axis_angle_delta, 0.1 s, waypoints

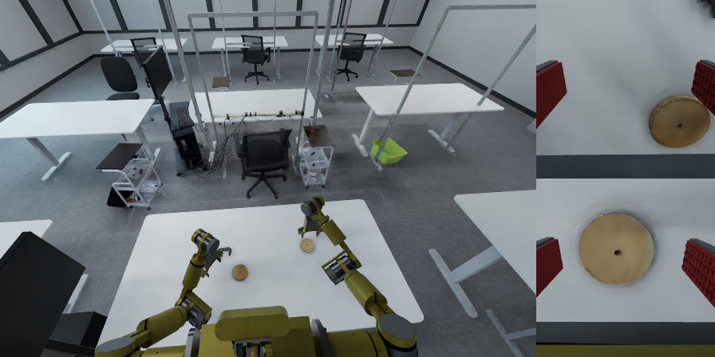R 584 -319 82, 1 0 -100, 1 -100 0, 83. L 425 239 96, 0 0 -100, 80 -60 0, 83. Camera -55 -27 1261, 70 -5 -72, -7 -100 0

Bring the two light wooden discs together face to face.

right position: 1.1 0.8 -2.6; rotation: 0.02 0.71 -0.70 0.7
left position: 0.6 -9.0 -2.0; rotation: -0.02 -0.01 1.00 22.3
